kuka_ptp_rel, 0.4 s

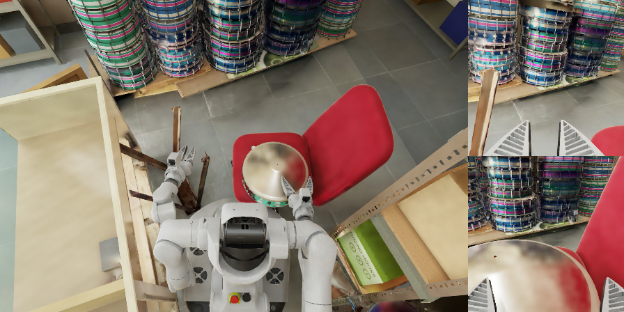R joints -128 4 9 -163 5 -17 5, 336 -273 617, 93 -3 -37, -2 -100 2, 119. L joints 79 -5 -20 -165 -6 69 -26, 467 241 663, 91 -19 -37, -14 -98 14, 31. Camera -187 45 1817, 47 -1 -88, 1 -100 2

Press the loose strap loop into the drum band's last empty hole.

L: PTP_REL {A1 -15.27, A2 3.32, A3 4.11, A4 9.10, A5 -1.94, A6 7.63, A7 -1.14}
L: GRIP(31.7)
